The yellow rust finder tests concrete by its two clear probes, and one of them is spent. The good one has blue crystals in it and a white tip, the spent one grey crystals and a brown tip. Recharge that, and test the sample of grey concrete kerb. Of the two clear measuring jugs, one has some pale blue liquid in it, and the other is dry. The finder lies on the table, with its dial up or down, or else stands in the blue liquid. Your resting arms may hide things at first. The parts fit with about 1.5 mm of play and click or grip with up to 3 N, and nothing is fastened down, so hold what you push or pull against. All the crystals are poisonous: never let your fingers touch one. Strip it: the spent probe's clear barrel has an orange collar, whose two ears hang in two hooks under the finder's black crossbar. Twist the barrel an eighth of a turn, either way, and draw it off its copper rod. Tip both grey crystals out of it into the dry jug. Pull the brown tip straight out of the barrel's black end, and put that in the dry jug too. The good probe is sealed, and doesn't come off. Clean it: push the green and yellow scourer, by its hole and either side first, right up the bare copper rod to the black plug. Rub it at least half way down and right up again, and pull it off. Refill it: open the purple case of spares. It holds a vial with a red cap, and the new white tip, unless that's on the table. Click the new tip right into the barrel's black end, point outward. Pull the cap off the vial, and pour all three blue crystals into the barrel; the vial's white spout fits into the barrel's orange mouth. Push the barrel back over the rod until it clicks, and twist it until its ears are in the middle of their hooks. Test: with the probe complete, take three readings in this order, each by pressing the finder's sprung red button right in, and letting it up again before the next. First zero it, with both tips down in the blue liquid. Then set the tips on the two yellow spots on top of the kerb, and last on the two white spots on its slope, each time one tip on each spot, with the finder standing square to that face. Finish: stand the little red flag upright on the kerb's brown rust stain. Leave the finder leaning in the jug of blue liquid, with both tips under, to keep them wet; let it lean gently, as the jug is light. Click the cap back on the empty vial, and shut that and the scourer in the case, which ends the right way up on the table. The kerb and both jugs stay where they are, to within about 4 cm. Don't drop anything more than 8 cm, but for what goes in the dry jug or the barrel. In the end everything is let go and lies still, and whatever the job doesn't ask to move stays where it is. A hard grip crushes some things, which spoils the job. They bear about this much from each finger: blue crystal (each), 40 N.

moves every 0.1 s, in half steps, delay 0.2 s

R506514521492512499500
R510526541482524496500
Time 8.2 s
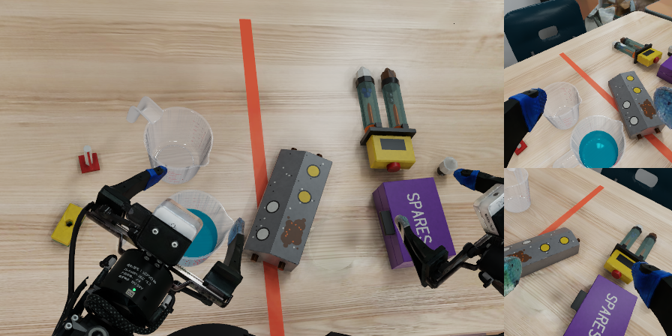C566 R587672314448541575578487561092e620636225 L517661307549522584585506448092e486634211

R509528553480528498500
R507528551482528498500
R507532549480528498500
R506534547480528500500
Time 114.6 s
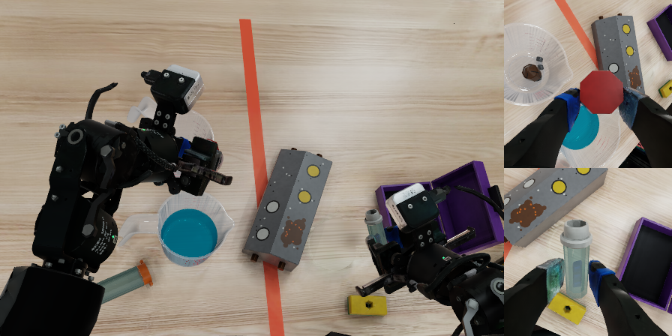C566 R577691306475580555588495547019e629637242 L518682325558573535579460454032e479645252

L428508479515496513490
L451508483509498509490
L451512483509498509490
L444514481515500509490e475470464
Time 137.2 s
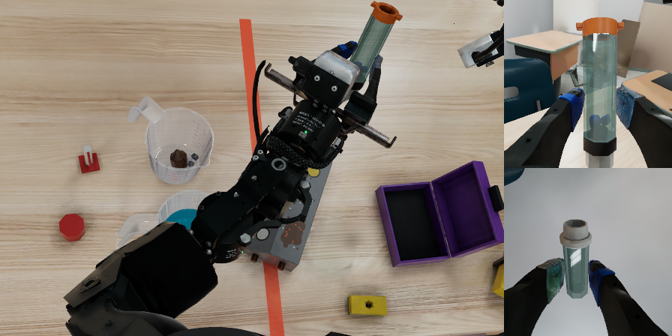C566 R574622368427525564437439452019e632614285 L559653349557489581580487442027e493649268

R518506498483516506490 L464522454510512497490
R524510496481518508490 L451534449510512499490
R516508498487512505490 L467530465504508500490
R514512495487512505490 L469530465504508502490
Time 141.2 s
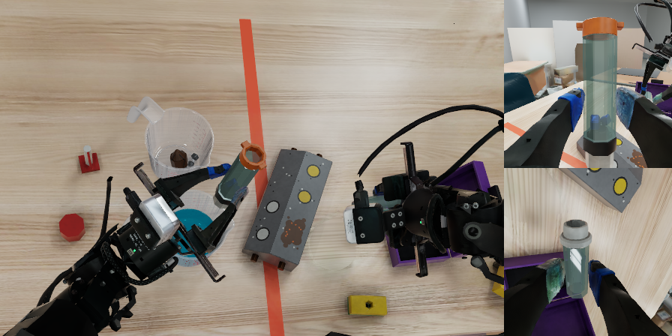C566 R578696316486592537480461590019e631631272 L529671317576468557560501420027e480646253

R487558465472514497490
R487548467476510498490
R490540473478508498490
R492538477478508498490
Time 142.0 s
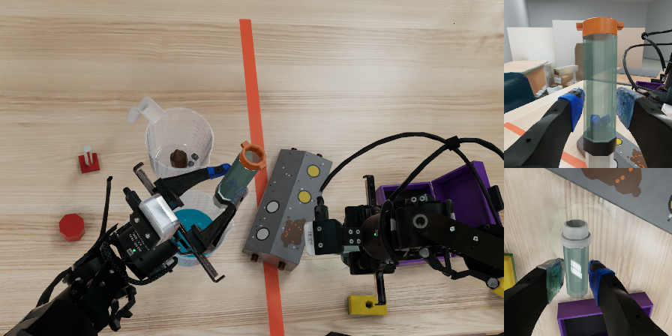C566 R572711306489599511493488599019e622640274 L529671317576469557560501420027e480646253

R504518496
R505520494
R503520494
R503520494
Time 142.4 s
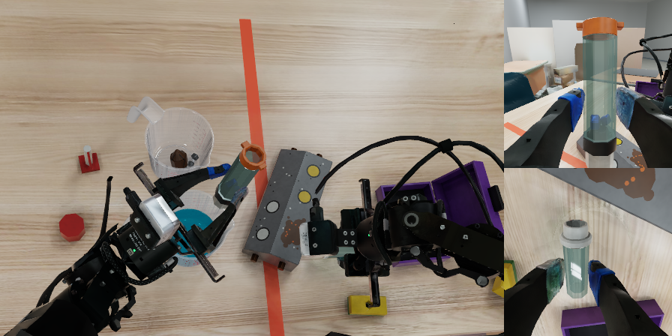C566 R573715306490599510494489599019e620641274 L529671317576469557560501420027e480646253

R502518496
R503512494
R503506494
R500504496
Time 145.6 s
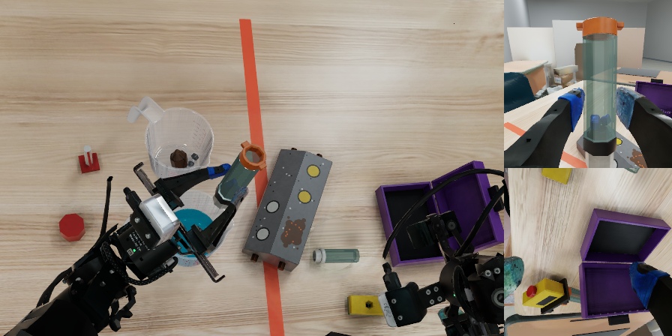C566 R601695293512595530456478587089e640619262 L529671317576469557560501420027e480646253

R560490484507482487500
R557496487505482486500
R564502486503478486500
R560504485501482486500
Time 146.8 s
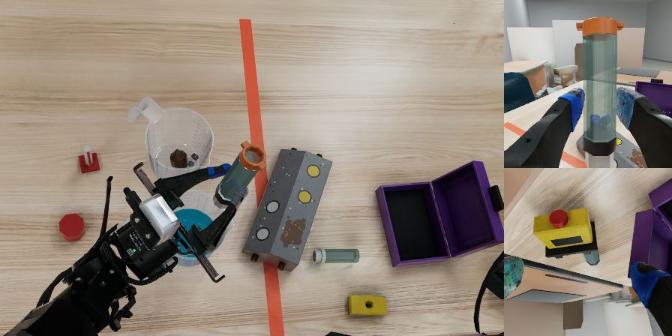C566 R634697290523587544419492559089e644604258 L529671317576469557560501420027e480646253

R513514509497490494500
R515512511499492494500
R513508513501494494500
R509508515500494496500
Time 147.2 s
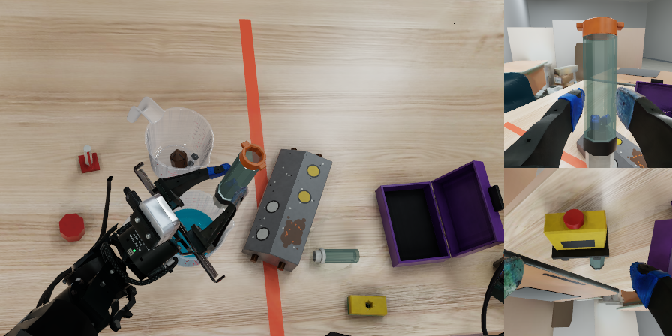C566 R637700290525587543416497554089e644605258 L529671317576469557560501420027e480646253

R507508515500494496500e499512490
R509508515501494494500e499512490
R509508509500496496500
R506504503
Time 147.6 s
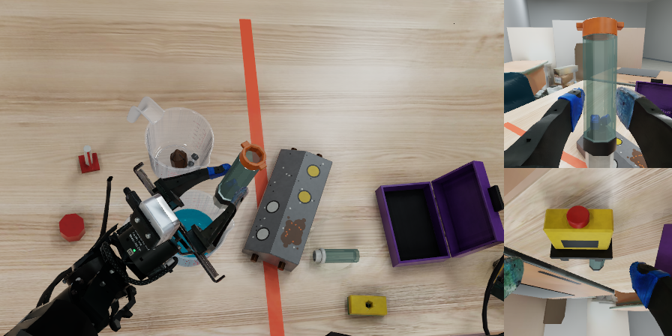C566 R639702293526586545413500549089e644607257 L529671317576469557560501420027e480646253

hold
hold
hold
hold
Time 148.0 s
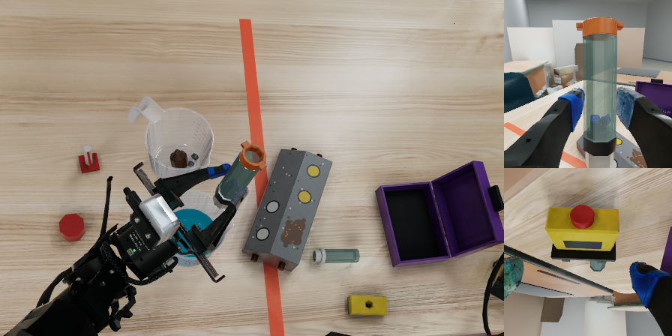C566 R640702293526586544413502549089e643609257 L529671317576469557560501420027e480646253

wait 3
R503520506
R505534511
R505536513
R505528514
R505518511
R503514510
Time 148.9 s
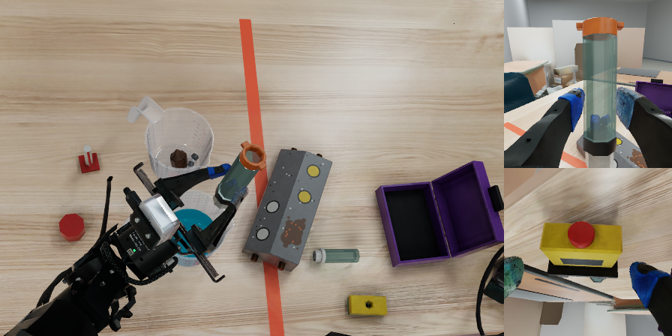C566 R641709294526586543413502548089e642614257 L529671317576469557560501420027e480646253

R503514510
R501514508
R501514506
R501514508
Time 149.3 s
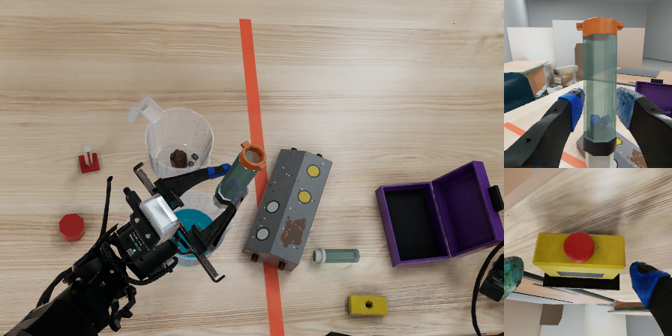C566 R641712295526586543413502549089e641617257 L529671317576469557560501420027e480646253

R501514508
R501506506
hold
R500500502502498500460
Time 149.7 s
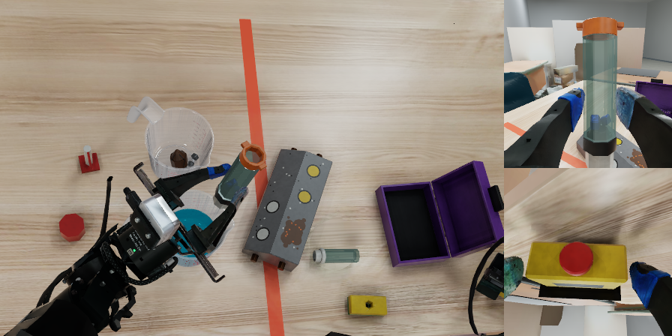C566 R642714296526586543413502549089e641619257 L529671317576469557560501420027e480646253

R498500502502498500460
R500500502500500500460
R500502500500500500460
R500500502500500500460
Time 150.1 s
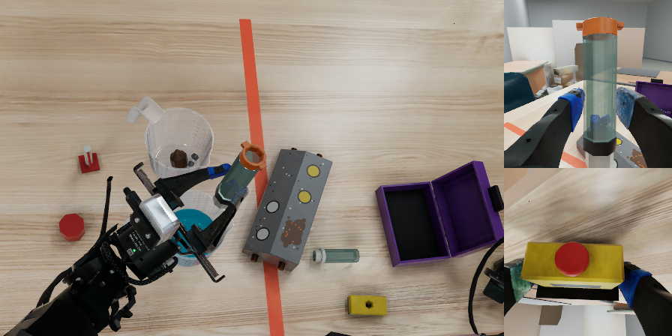C566 R642714296526586544412501548066e641620257 L529671317576469557560501420027e480646253

R500500500500500500460
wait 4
R513468511499500506490
R526434525497500512490
R528412547498500522490
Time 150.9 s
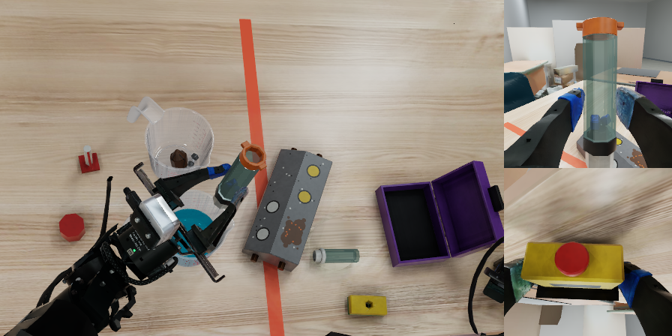C566 R641713296523587543412500548066e641616257 L529671317576469557560501420027e480646253

R516406568501502532490
R492414568500502538490
R480424560500502538490
R465432557500502538490
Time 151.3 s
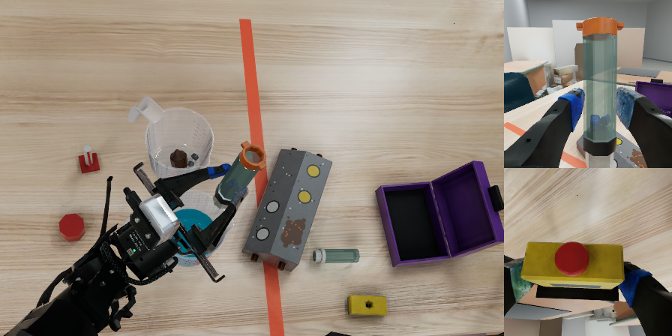C566 R644697305505592538415484550066e644604258 L529671317576469557560501420027e480646253

R463436555501504536490
R453438556500506538490
R449440551500508538490
R443444551501510536490
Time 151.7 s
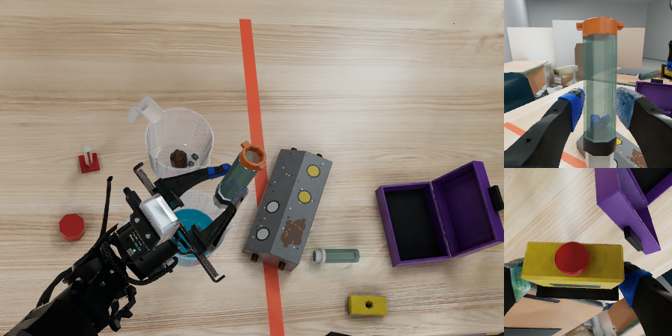C566 R635686313480591535424463554066e644600258 L529671317576469557560501420027e480646253

R439446549501510536490
R436450544501508536490
R440454539501508532490
R453464530502508524490
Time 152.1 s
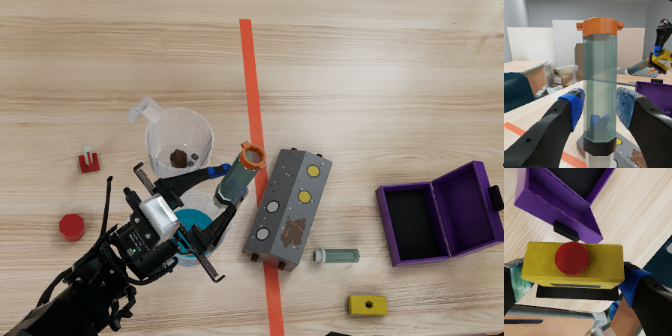C566 R622675322458584535442445561066e644602258 L529671317576469557560501420027e480646253

R451464530502508524490
R441460531499508528490
R441460531502506526490
R441460529502508524490
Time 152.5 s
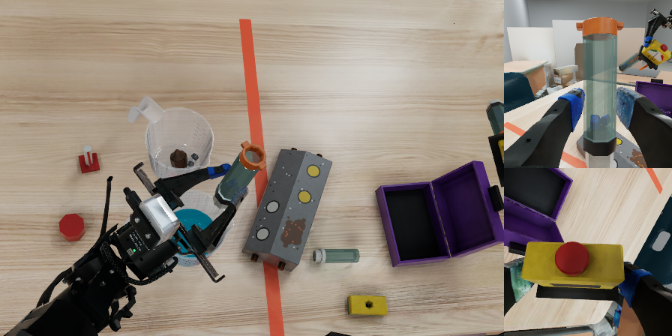C566 R613670327447576537457438565066e644605260 L529671317576469557560501420027e480646253

R437460528500510524490
R435460526500510524490
R435460526500510524490
R433460524498510524490
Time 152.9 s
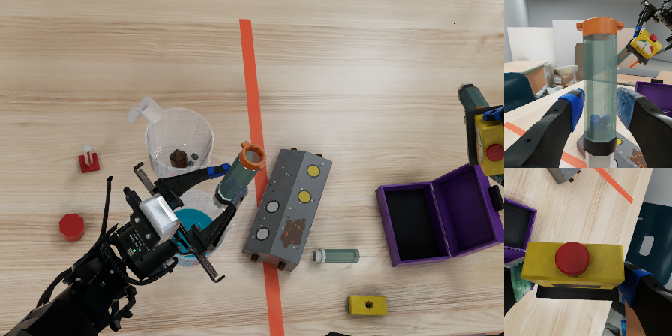C566 R602664331439569539471434569066e643609261 L529671317576469557560501420027e480646253

R431458526498510526490
R431458524498512524490
R430460522496512522490
R426458519496512522490
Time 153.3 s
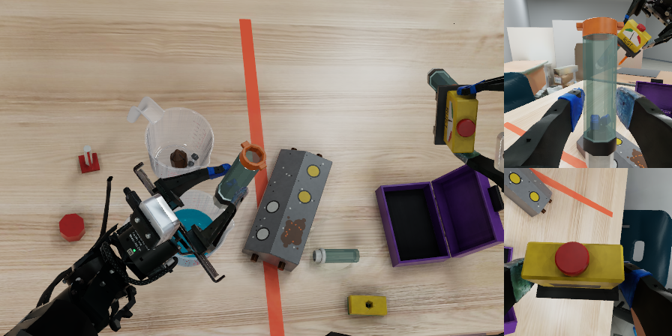C566 R590659335433561543488434575066e641614264 L529671317576469557560501420027e480646253

R453468514501506514490
R455468512499506514490
R444466515492512517490
R424456515492510521490
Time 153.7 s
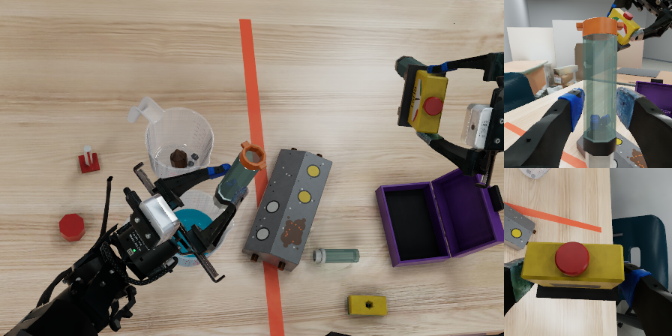C566 R580655338431556545501438578066e639619267 L529671317576469557560501420027e480646253

R449466509497506514490e490504523
R453468508495506512490e491498527
R445470509489510513490
R427462507486510519490
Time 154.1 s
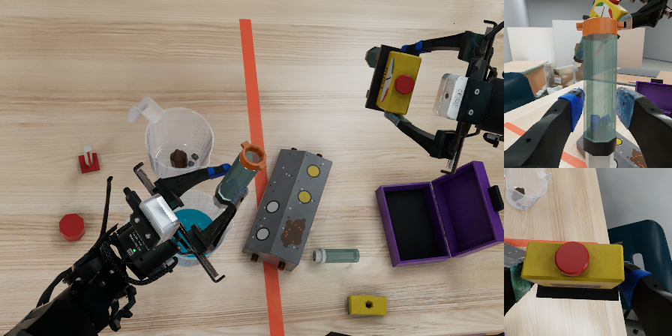C566 R569650340428552547513444582066e636623272 L529671317576469557560501420027e480646253

R449470503493504513490
R454472502491504509490
R444470501483508512490e476502538
R432462496482504516490e472502542
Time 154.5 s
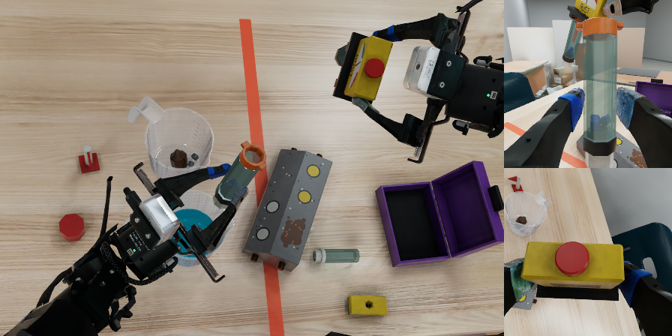C566 R559646341428552546522454586066e631626278 L529671317576469557560501420027e480646253

R437466490479500514490
R435468486471500513490
R453470492481500512490
R461474486481496510490
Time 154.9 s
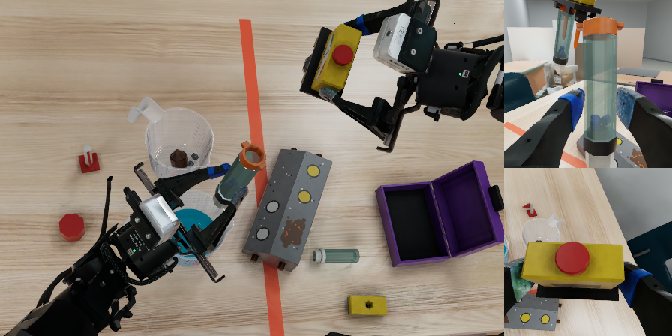C566 R543640338422551536527475593066e625627285 L529671317576469557560501420027e480646253

R464478481473496512490
R469478485481496510490
R478480480483492508490
R484484478479490508490
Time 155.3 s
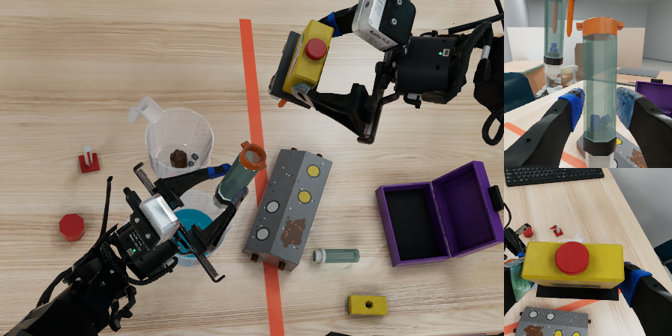C566 R537637335418551527525490596066e621627289 L529671317576469557560501420027e480646253

R482482476481490510490
R491488489491494505490
R497490490493494505490
R497488486491494507490
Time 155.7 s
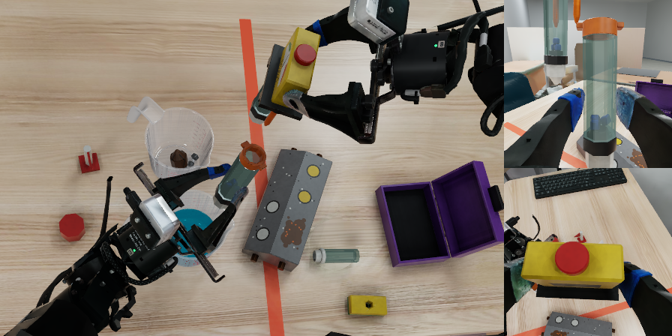C566 R535636331416551516520503598066e619627291 L529671317576469557560501420027e480646253

R498488484491494505490
R497490486491494505490e490512497
R497488488493494505490e488516497
R495488487491494507490
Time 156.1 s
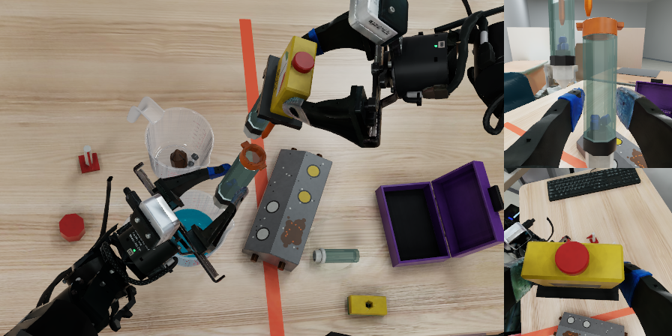C566 R535635328414551509516509598066e619627291 L529671317576469557560501420027e480646253

R497492488493494505490
R499492494497498506490
R500492498
R500494500
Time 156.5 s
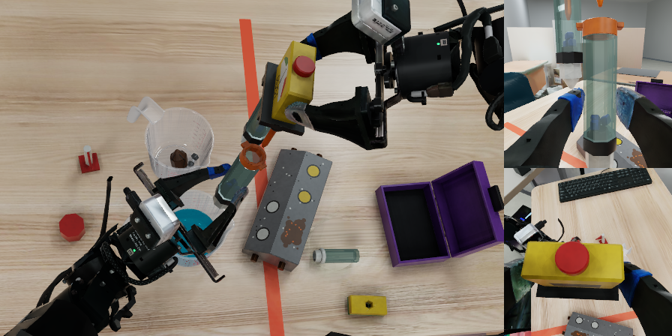C566 R534634326413549504512514598066e618628291 L529671317576469557560501420027e480646253

R500492502
R500492502
R500492500
R500496500
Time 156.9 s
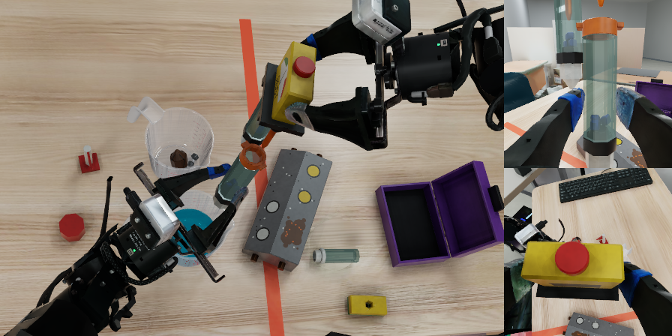C566 R534634326413548504512514598066e618629291 L529671317576469557560501420027e480646253

hold
hold
hold
hold
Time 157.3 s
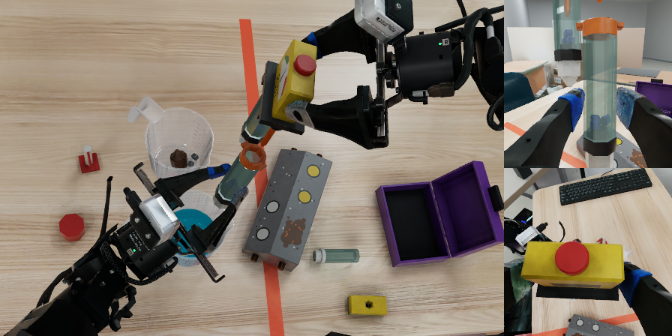C566 R534633326412547504512514598066e618629291 L529671317576469557560501420027e480646253

hold
L504488502
L508474505
L508458505
L501454506
L504450504
L504450504
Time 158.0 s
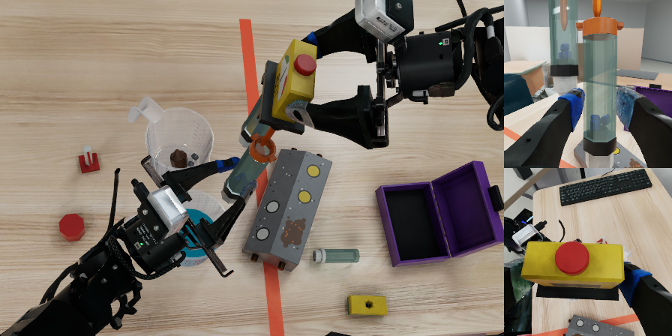C566 R534633326412547504512514598066e618629291 L532664318576469557560499420027e477643251

L502468500
L500488500
hold
hold
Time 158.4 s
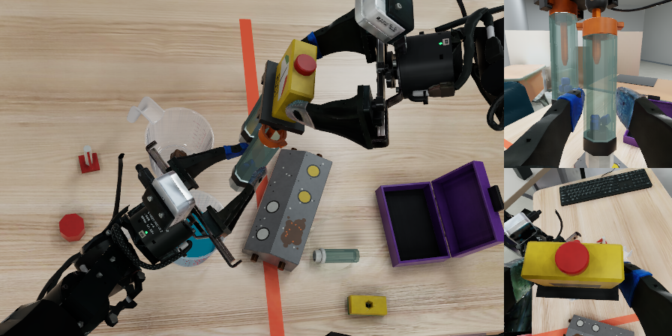C566 R534633326412547504512514598066e618629291 L532659318576468556559500419027e475641250

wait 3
L496496502
L494492501
L496490502
L500490502
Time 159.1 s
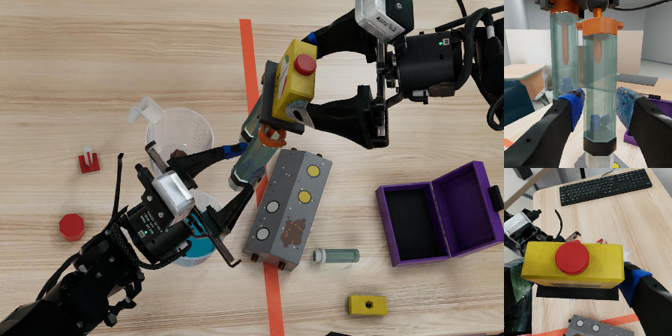C566 R534633326412547504512514598066e618629291 L532658319576469557560500420027e474641250

L504488500
L502484500
L502480500
L502476502
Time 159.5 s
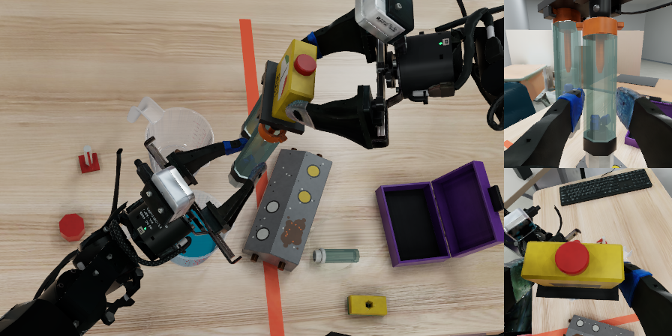C566 R534633326412547504512514598066e618629291 L532656319576469557560500420027e473640250

L504474502
L504470502
L504472502
L504472502
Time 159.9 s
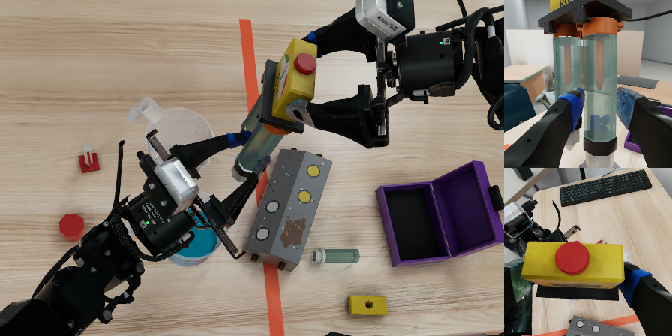C566 R534633326412547504512514598066e618629291 L533652319576469557560500420027e471638249

R500504498 L504476500
L504480500505502494490
R500504500 L502490498505502494490
R500504500 L502496498505500494490
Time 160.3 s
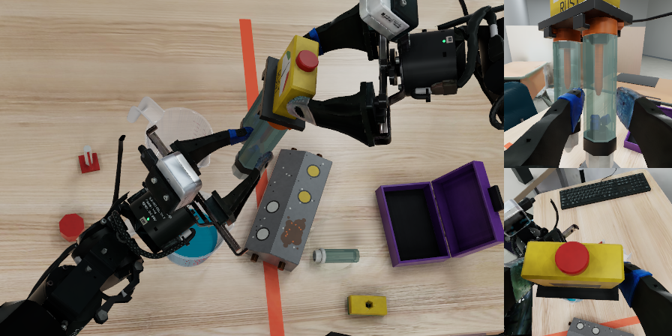C566 R534632326411545505512514598066e618629291 L532651320577472558560499420027e470637249

R500504500 L500502498
L500506498
L500506498
hold
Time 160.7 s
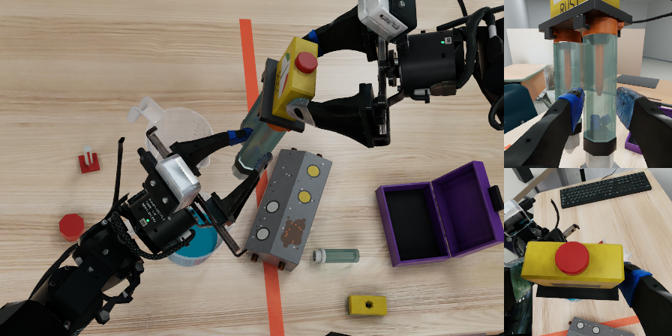C566 R534633326412546504512514598066e618629291 L532652319576470557560500420027e471638249

hold
hold
hold
hold
hold
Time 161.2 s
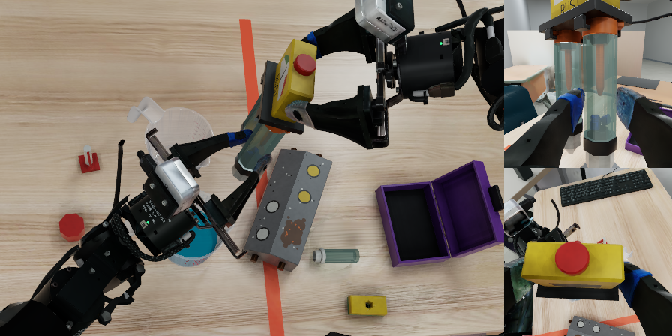C566 R534633326412547504512514598066e618629291 L532652319576469557560500420027e471638249

hold
L500500502502486502490
L498500502506470505490
L500498498504464502490
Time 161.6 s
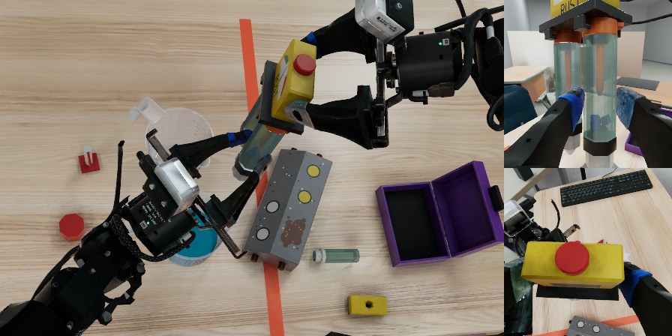C566 R534633326412547504512514598066e618629291 L532652320574469559563502422027e472639248

L500498498504464500490
L500498498504464502490
L500498498504464502490
L500498498506464503490
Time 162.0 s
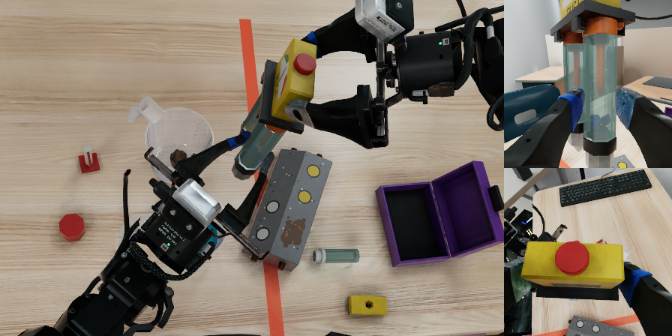C566 R534633326412547504512514598066e618629291 L532652320557468575581506441027e474641243

L500498498506464503490
L500498500504464502490
L500498500504464502490
L498498500506464503490
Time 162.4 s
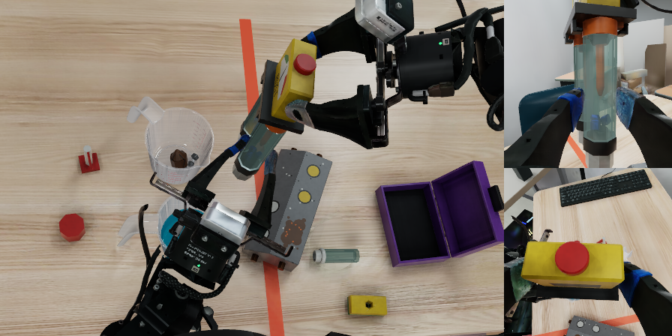C566 R534633326412547504512514598066e618629291 L531652320537466586593510464027e480645239

L498498498506464503490e563530466
L500498498504478502490e547520472
L498498498500492500490
hold
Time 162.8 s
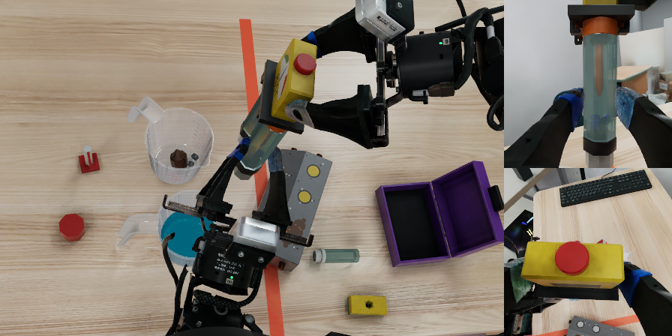C566 R534633326412547504512514598066e618629291 L531652320518464591598511485027e487649235

hold
hold
hold
hold
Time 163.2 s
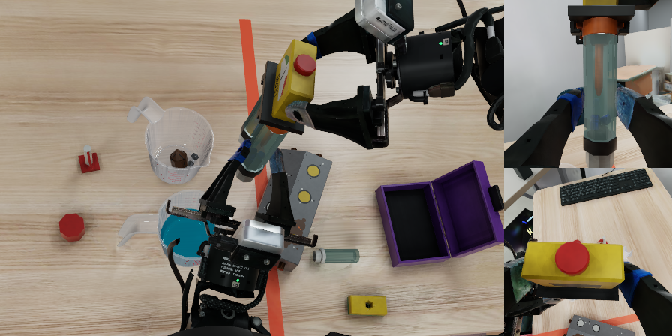C566 R534633326412547504512514598066e618629291 L531652320518464591598512486027e489650234

hold
hold
L500498500502500500520
L500498500502500500520
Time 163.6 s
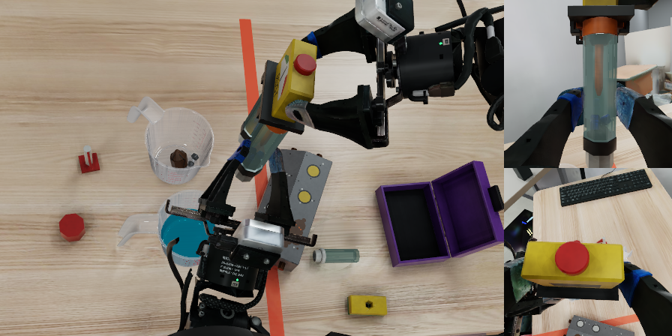C566 R534633326412547504512514598066e618629291 L531652320518464591598512486028e489650234

L500502500500500500517
L500508502
L500506502
L502504500
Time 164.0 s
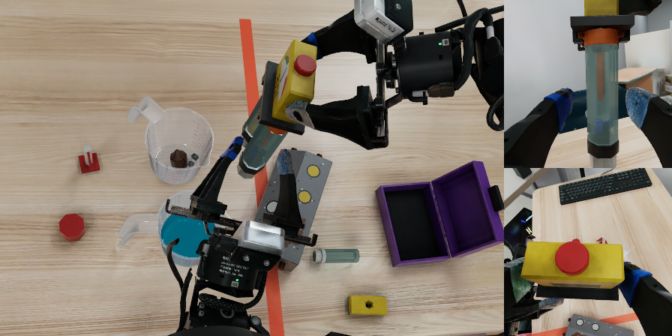C566 R534633326412548504512514598066e618629291 L531651320518462591598513486046e489650233

L502504500
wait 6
L497512472498500502500
L495522443493502505500
L496526439491504505500
L497518445485512509500e485466444
L495512447477518514500e471452443
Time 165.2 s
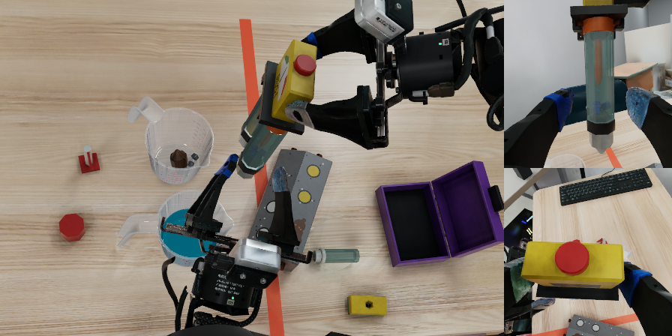C566 R534633326412547504512514598066e618629291 L530655313520466592598515485046e487646229

R523514516501504492490e496510496 L478508458475514514500
R545526532504506482490e503506494 L475500468479514510500
R556532543506508478490 L474496473481514508500
R536520527503506488490 L484496482489508505500e479466486
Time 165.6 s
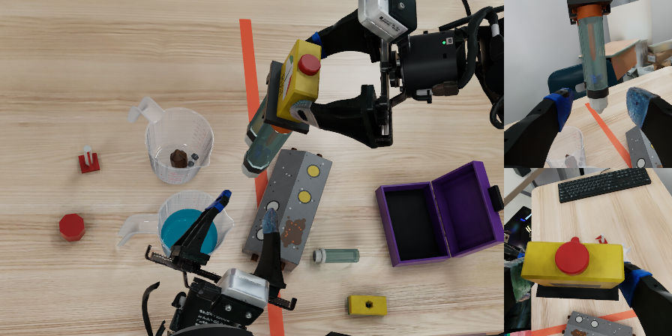C566 R538636328415552506515513598066e618629290 L528657304532483593594520472046e480638221

R535494495510506483490 L469494485484510504460e467448491
R541476468515504473490 L447492485473514506460
R513472447516496483490 L445488491475516508469
R478478440512490499490 L456488496479514506488
